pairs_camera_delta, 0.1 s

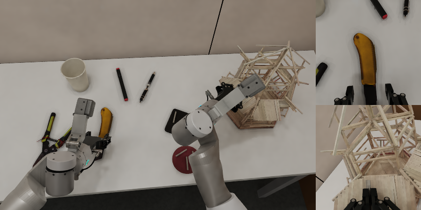R 235 -43 805, 61 -37 70, 60 79 -10, 3. L -188 97 854, 9 -20 98, 99 12 -6, 51. Camera 870, 1 -48 -88

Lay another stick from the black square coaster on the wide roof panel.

R: position x=+7 y=+0 z=+10 grip=-3 | L: position x=+0 y=+0 z=+0 rotation rx=+0.1 ry=+0.0 rz=+0.0 grip=+2
